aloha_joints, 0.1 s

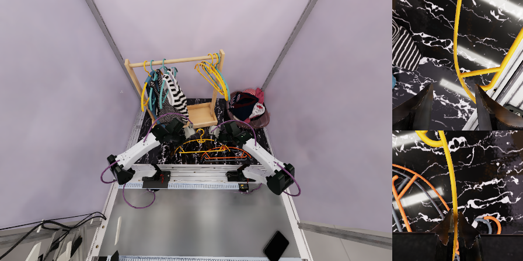R joints 32 62 51 -40 -23 -38, 217 -119 165, 29 64 -71, 95 -27 15, 4. L joints -46 69 70 -62 4 21, 186 125 200, 30 -40 -87, -90 -41 -13, 45. Camera -180 12 952, 52 1 -86, 1 -100 -1
[-0.802, 1.200, 1.216, -1.077, 0.063, 0.369, 0.53, 0.552, 1.082, 0.894, -0.697, -0.402, -0.663, 0.05]

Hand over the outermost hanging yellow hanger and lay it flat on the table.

[-0.799, 1.196, 1.211, -1.080, 0.062, 0.373, 0.52, 0.549, 1.081, 0.860, -0.660, -0.438, -0.657, 0.00]
